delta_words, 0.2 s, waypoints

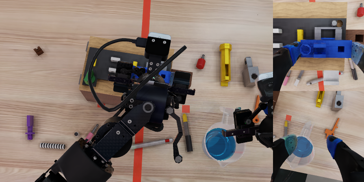R 230 639 120, -4 87 49, 99 -4 16, 48. L 35 665 202, 8 86 50, 98 1 -17, 74. Camera 819, 0 97 24, 100 0 0

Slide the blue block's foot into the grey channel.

R right 0 tipaway 0 open 1 L right 2 up 2 away 7 tipaway 0 close 41
